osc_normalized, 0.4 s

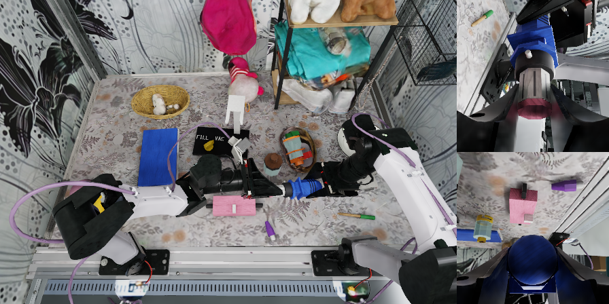R 166 -191 165, -1 37 -93, -99 -13 -4, 42. L 155 -94 179, 13 -99 -8, -27 -12 96, 28. Camera -117 6 852, 50 3 -86, 1 -100 -3

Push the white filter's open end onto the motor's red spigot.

[0.007, -0.031, -0.023, -0.055, -0.002, -0.006, 1.00, -0.009, 0.006, -0.009, 0.018, 0.014, -0.001, -0.08]
